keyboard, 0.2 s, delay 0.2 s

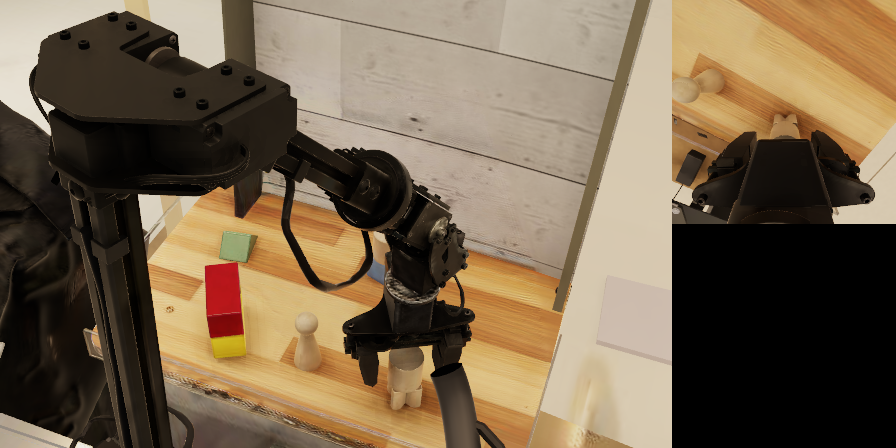R 56 549 415, 0 100 2, 99 0 13, 49. Camera 599, 0 69 73, 100 0 0

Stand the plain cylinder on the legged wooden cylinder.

> d3 r22 w3 i1 e1 l1
